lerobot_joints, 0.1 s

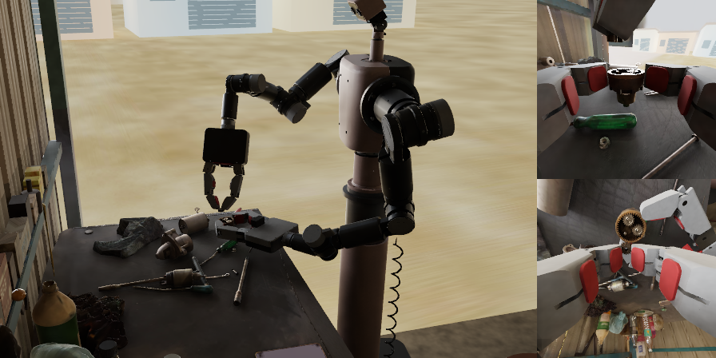R joints -36 111 -140 62 36 -87 -14, 483 -17 133, 12 39 -91, -95 31 1, 16. L joints -75 -110 107 -75 -103 29 130, 470 -40 79, 71 -70 -6, -70 -72 1, 26. Torso joints 135. Base. Camera 469 1687 856, -8 -94 -34, -100 8 0
{"right_j1.pos": -36.4, "right_j2.pos": 111.0, "right_j3.pos": -139.5, "right_j4.pos": 61.7, "right_j5.pos": 36.4, "right_j6.pos": -86.7, "right_j7.pos": -14.4, "right_grip.pos": 15, "left_j1.pos": -74.7, "left_j2.pos": -110.2, "left_j3.pos": 106.6, "left_j4.pos": -75.3, "left_j5.pos": -102.6, "left_j6.pos": 28.9, "left_j7.pos": 130.4, "left_grip.pos": 25, "t1.pos": 135.3, "forward.pos": 0.0, "left.pos": 0.0, "turn_left.pos": 0.0}

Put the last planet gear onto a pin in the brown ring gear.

{"right_j1.pos": -36.3, "right_j2.pos": 109.1, "right_j3.pos": -143.1, "right_j4.pos": 61.7, "right_j5.pos": 39.0, "right_j6.pos": -83.9, "right_j7.pos": -13.8, "right_grip.pos": 15, "left_j1.pos": -74.7, "left_j2.pos": -110.2, "left_j3.pos": 106.7, "left_j4.pos": -75.8, "left_j5.pos": -102.5, "left_j6.pos": 28.7, "left_j7.pos": 130.3, "left_grip.pos": 2, "t1.pos": 135.3, "forward.pos": 0.0, "left.pos": 0.0, "turn_left.pos": 0.0}
